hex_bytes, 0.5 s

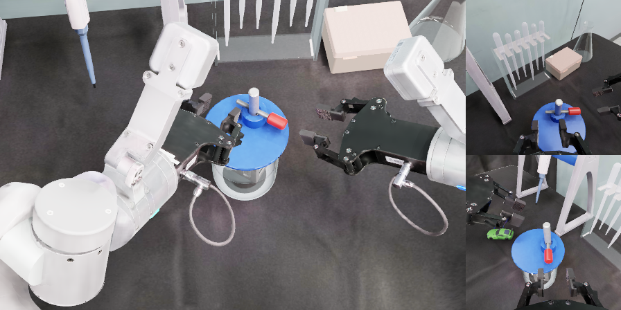R 100 615 345, -77 43 47, 51 -2 86, 31. L -18 583 343, 41 50 76, 87 3 -49, 28. Camera 784, 0 89 45, 100 0 0

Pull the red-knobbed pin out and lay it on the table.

8257C980A82C7E380C9538528B38007BA79E7CF9B5
